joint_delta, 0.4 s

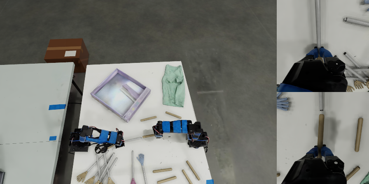R joints 7 11 1 80 -73, 20 -100 66, 0 -2 -100, 98 18 -1, 12. L joints 7 19 2 76 -66, -37 113 39, 2 11 -99, -97 -22 -4, 8. Camera -162 14 911, 47 -1 -88, 0 -100 1

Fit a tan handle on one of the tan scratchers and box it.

R500519508442535488 L500500499502501492
